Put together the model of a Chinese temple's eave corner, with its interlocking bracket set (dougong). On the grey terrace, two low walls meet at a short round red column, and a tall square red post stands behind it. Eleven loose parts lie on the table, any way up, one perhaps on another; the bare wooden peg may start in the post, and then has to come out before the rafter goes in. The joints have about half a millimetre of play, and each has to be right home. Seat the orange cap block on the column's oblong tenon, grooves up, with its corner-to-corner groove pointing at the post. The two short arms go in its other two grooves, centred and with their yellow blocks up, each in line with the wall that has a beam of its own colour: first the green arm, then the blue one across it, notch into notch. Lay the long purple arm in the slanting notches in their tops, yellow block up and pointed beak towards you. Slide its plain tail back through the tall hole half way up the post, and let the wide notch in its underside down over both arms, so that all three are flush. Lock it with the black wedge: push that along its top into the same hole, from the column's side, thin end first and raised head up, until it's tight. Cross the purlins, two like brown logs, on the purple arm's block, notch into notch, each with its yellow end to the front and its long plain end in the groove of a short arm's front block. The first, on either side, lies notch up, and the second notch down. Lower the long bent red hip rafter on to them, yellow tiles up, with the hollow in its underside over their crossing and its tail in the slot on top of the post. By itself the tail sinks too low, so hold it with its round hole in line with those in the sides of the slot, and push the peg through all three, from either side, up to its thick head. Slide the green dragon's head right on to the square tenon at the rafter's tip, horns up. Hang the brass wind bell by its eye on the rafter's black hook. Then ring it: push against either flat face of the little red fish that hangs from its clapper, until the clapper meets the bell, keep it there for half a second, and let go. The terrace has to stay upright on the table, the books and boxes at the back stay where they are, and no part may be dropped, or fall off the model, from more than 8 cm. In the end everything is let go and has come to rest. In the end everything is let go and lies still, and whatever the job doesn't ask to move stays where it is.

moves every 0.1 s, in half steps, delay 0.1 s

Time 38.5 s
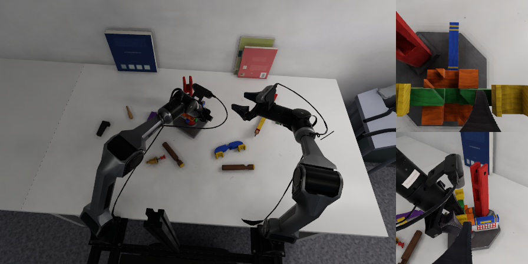C559 R546676391423528557562513577080 L514708397529587540582499443051

R489556475470500489478 L484466486
R491596457451504478488 L471448487504496500500
R492626439437508470500 L460434491509494500500
R507642424431516458500 L436440520519486497500
R521646418432522450500 L415450548528478497500
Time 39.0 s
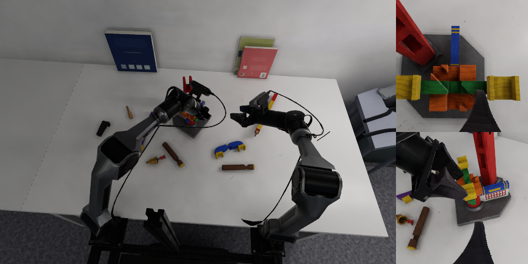C559 R545693382430555546567528569059 L510699395529585543583500444051

R544636421442528444500 L391448572540472494500
R559624426451534439500 L377440586551472490500
R564596443467534442500 L373428575558476486500
R566572459482532446500 L371420563563482486500
R556546477495526456500 L384420534562494484500
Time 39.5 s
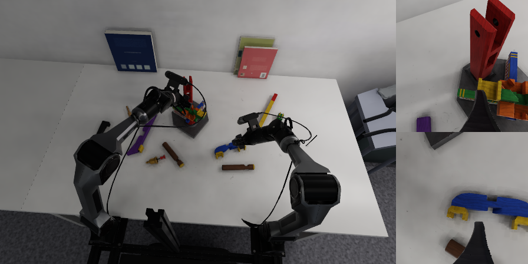C559 R554716367466589530588519544059 L486689409523566572592510461051

R548530486503520464500 L397422509558502482500
R533518495507514475500 L419434475552514481500
R524510500508510482500 L437442450546522481500
R513504501507506490500 L461460419538532479500
R505500502505502493500 L481474395529538480500
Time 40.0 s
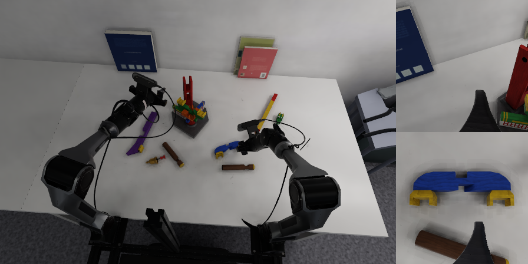C559 R560721365485593533594503535059 L467677406534534587591513459051

R504498502504500495500 L499492373519544478500
L509504360511546476500
L519514362503544477500
L523518370500542480500
L522518392496534485500
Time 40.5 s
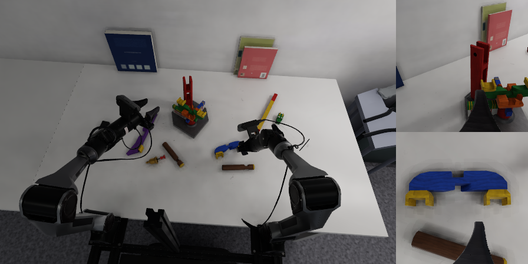C559 R561720365486593533594502534059 L468677381561520576577504437051

L520516406495528487500
L514514428494522489500
L511512441493516490500
L507508464496510494500
L505506478497506497500
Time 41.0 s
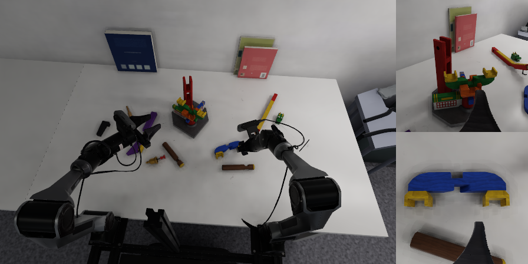C559 R561720365487593534594501535059 L471679368572518567568498427051

L502504486
L501504487
L501506487
L503506488
L501504492
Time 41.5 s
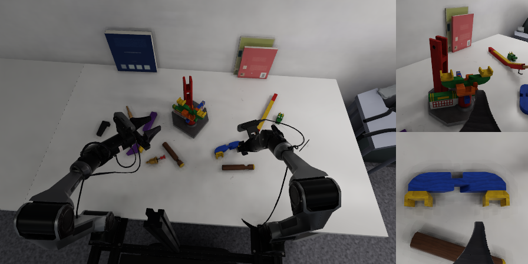C559 R561720365487593534594501535059 L471680367573518566567497426051

L500502496
L501500498
hold
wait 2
R496522509
R494546519
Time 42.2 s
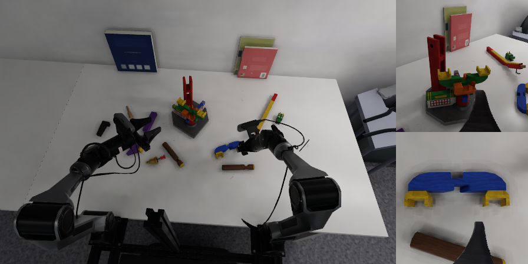C559 R561720365487593535594501535059 L471680366574517565567496426051

R491564525
R491572525
R490562522
R491554520
R492542514
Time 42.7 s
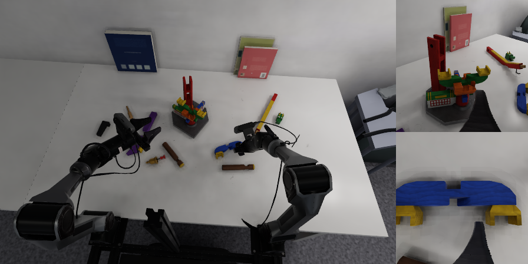C559 R560732370487593535594500535059 L471680366574517565567496426051

R493536510
R495522507499498502493
R497516503499498502493
R497510501
R500510500
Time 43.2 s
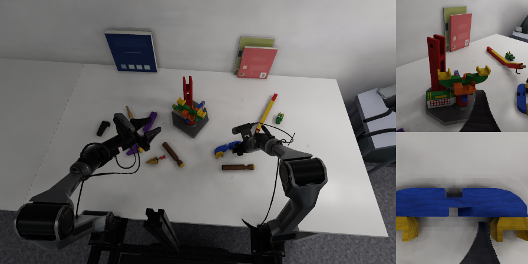C559 R559735371486592536593500536052 L471680366574517565567496426051

R501510498
R501510498
R501508498497502501489
R500504500498502499489
R500502500500500500494
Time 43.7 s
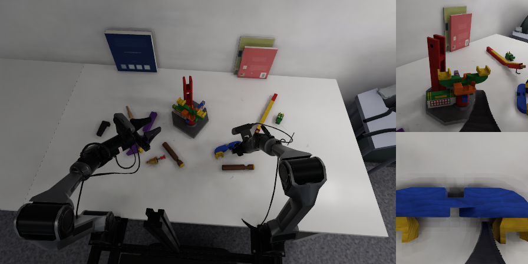C559 R558737371486593534593501536042 L471680366574517565567496426051

hold
hold
hold
R500500500500500500460
R500500500500500500460
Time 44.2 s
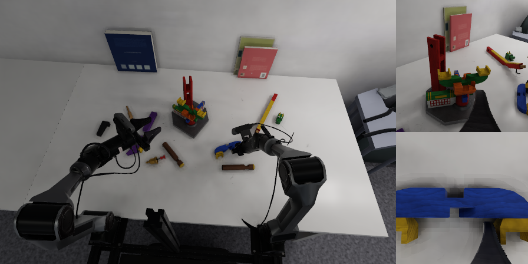C559 R558737371486593535593501536032 L471680366574517565567496426051

R500500500500500500470
R500500500500500500470
R500500500500500500470
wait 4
R500480500 L502498514509498510493
R500462500 L505498528519496521493
R493448497495508507490 L511496549531494538500
R485438495493514512490 L516496562538492547500
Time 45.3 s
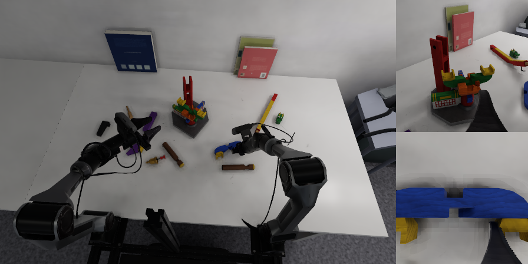C559 R558734370486593533594502535032 L472680369571519568568508427045

R469452491483526523490 L522500569542494558500
R458468486477536533490 L527504569543494565500
R441480480468544543490 L533510563540498572500
R430484480464548547490 L538514556537500575500
R423484481461546548490 L546520544530506575500
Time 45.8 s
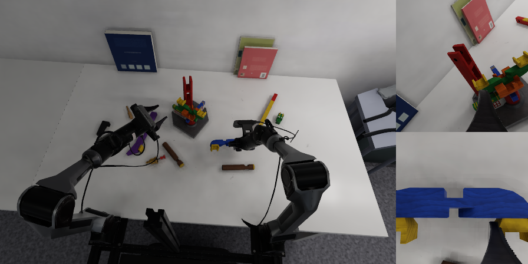C559 R550728368473593523596526510032 L477681382559529576553557437045

R420482482461544548490 L551526533527510578500
R423476486465538546490 L557532519521516577500
R428474490466534542490 L562536508518520578500
R437472494470528537490 L567540492513526576500
R444472493475522533490 L569542482510532577500
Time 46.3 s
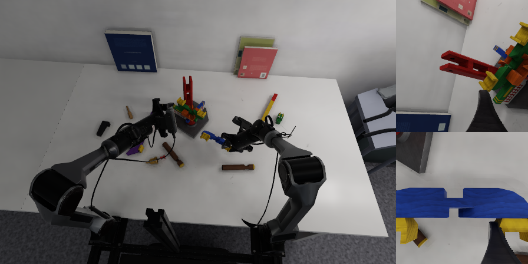C559 R537725366452587513583550475032 L488687385548546574507582444045

R457476494481516524490 L569544467507538573500
R467478496485510520490 L570544456503544571500
R477484498490506513490 L567542449499544561500
R486488498494502508490 L558538449498542554500
R490490498 L549530454498536543500
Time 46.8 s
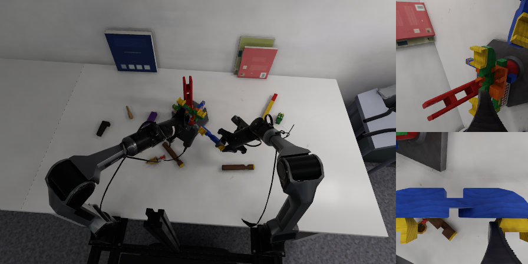C559 R532723366444582511574556463032 L501695377542566562454575452045

R492490499 L541526457498532534500
R492492499 L532518468499524526500
R492492499 L525514474498520519500
R494492499 L517508486500512511500
R496496498 L512504492499506506500
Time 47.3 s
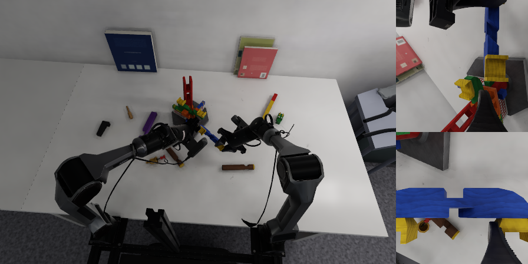C559 R531722365443581510574557463032 L506698371539574555434564460045

L508502497
L507502499
L506500501
L506500501
L506500501
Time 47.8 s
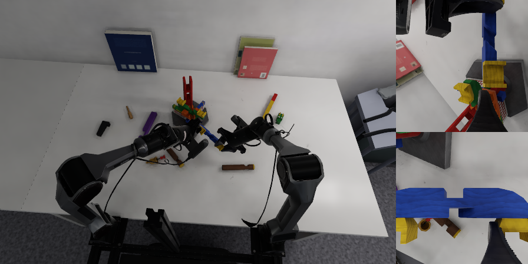C559 R531722365442581509574557463032 L507699370539575554434563460045

hold
hold
hold
hold
L510516517
L521532536
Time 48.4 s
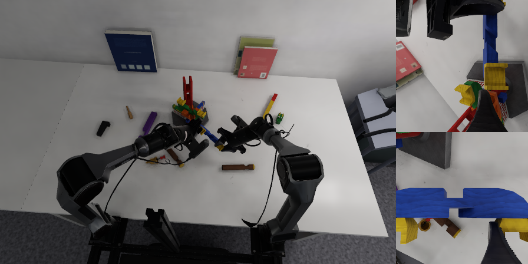C559 R531722365442581509574557463032 L508699371539575554433563460045

L525542542
L527542543
L521530538504502495500
L517520531504500495500
L510506522504500495495
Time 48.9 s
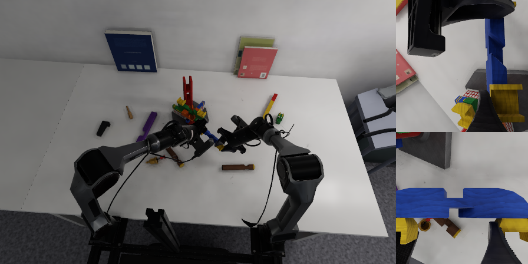C559 R531722365442581509574557463032 L512709376538576552432562460045

L504498515504500495495
L502494510
L500494509
L500494509
L499496506
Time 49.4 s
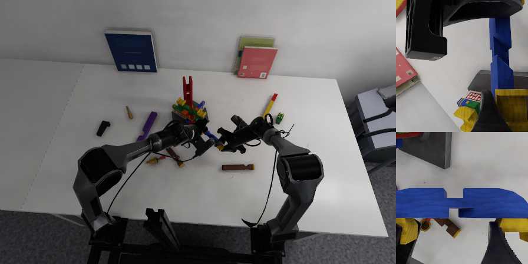C559 R531722365442581509574557463032 L513709378539575553432563461040

L499496506501498498495
L499498502501498498495
hold
hold
hold
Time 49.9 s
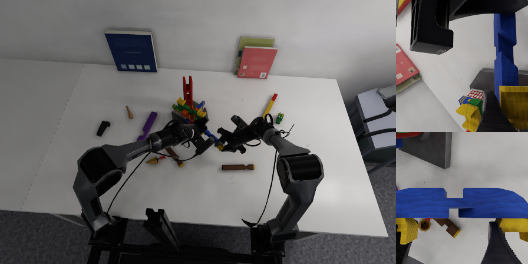C559 R531722365442581509574557463032 L513708378540574554433564461036

hold
L500502500500500500464
L500500500500500500464
L500500500500500500475
L500500500500500500475
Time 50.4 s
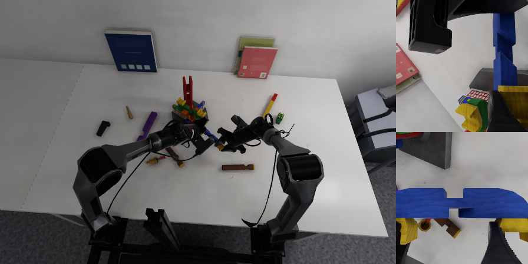C559 R531722365442581510574557463032 L513709378539574554433564461026

L500500500500500500475
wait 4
R498500499500500500520
R498500499500500500520
R500500500500500500516
hold
hold
hold
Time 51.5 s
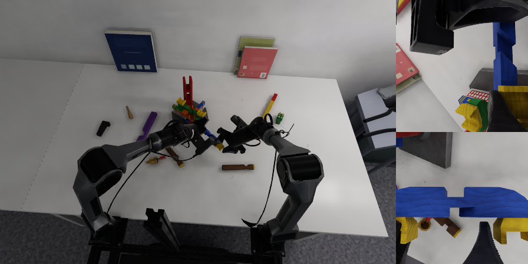C559 R531722365442581509574557463049 L513709378539574554433564461026

hold
R513482499
R525466498
R535444500505496502500
R541428505514492504500
R529430519532480507500 L489484506497490492490
R514436528545470511500 L477468512492478483490
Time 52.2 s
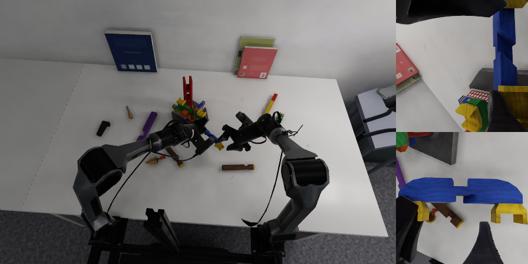C559 R536713366439579511573561469049 L513709379539574554434564461026

R504434541562462514500 L460444517489462471490
R500428550572460516500 L445426520485450460490
R503420554579462513500 L435420519479442454490
R506418555583466510500 L431424518475438452490
R513414554584470507500 L434444515468438453490
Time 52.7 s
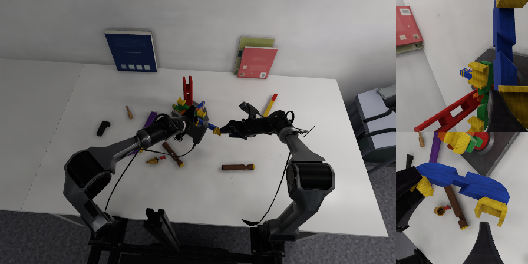C559 R537701374428564526569570519049 L503695384539569561468572439026

R518412554588474504500 L440458513466438454490
R523412552588478499500 L452472514461440454490
R526412549588482495500 L460478515459440454490
R529416543580488492500 L469486515455442454490
R529422539574490491500 L475496513452442455490
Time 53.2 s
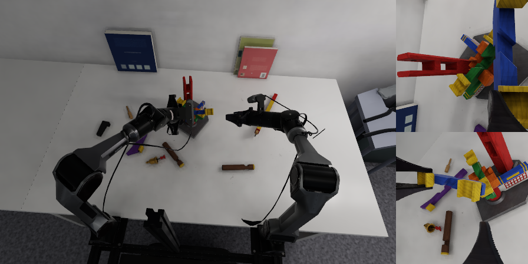C559 R541687385422543546563545563049 L493691387533574559519556419026

R526432531563494491500 L484508511450446456490
R524440526554496491500 L491518509447448457490
R519450517541498492500 L499518506446452459490
R514458513533500495500 L504516506446454459490
R508468506521500498500 L507510503449458462490
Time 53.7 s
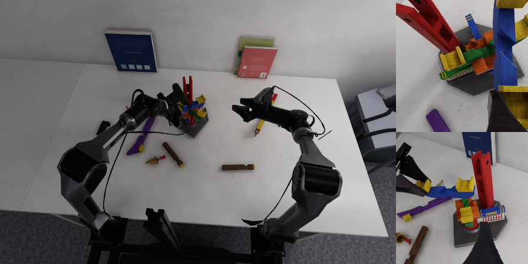C559 R546679390423531556563518576049 L490694390535582545560517422026

R505478502512500499500 L510508502453462464490
R503484499 L511504500458468466490
R503486499 L512502499463472470490
R501486498 L512508499469478475490
R501486498 L512516499474482480490
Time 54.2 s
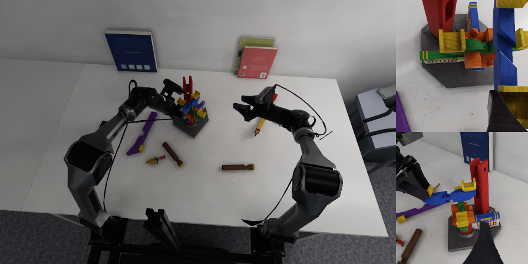C559 R546677391423529557563514577049 L491697391542585532578484439026

R502488501 L512522499482490486490
R502492501 L510524498491496491490
L509516495496500494490
L506508496
L505502498
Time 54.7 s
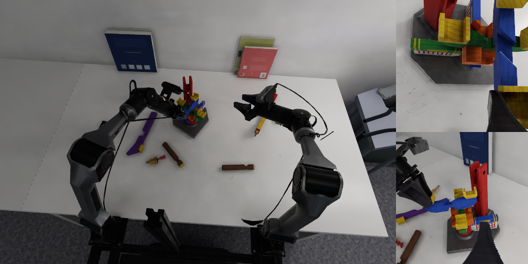C559 R546676391423529558563513577049 L491701391545585528580475445026

L504498500
L504498500
L505498498
L503500499
L503500499
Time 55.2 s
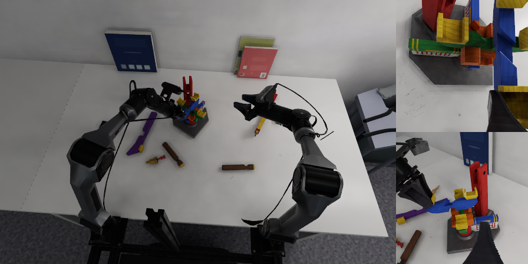C559 R546676391423529558563513577049 L492701391546584528579475445026

hold
hold
hold
L497508501
L497516501499498502490
L496520500
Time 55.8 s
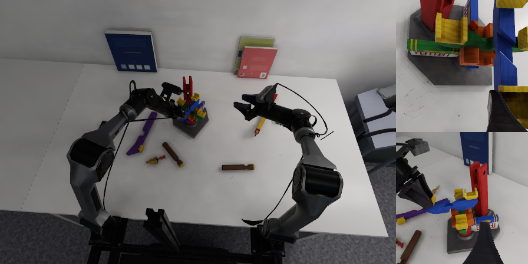C559 R546676391423529558563513577049 L492701391547584528579475445026

L496522498497500503490
L492516503
L489510506499500502490
L485510509
L485510509
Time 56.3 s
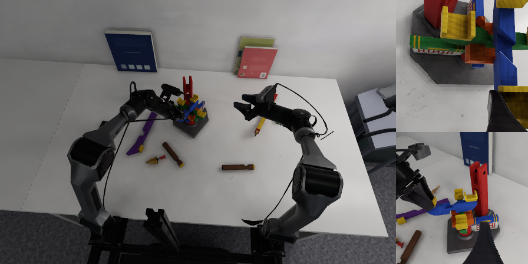C559 R546676391423529558563513577049 L490704391546584528580475445026

L495506502503498508490
L501504498507498514490
L501504498510498517490
L502504496512500518490
L501506494512500518490
